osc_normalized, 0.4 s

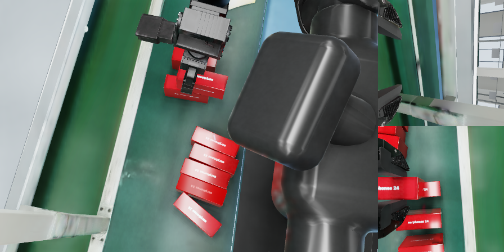R 249 -185 136, 11 -1 -99, -7 -100 0, 40. L 374 339 279, 93 -24 -27, -25 -97 2, 82. Camera 183 174 994, 5 -26 -96, -98 -19 0

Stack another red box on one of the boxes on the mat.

[0.070, -0.355, -0.005, 0.004, 0.006, 0.067, 0.51, 0.000, 0.000, 0.000, 0.000, 0.000, 0.000, -1.00]
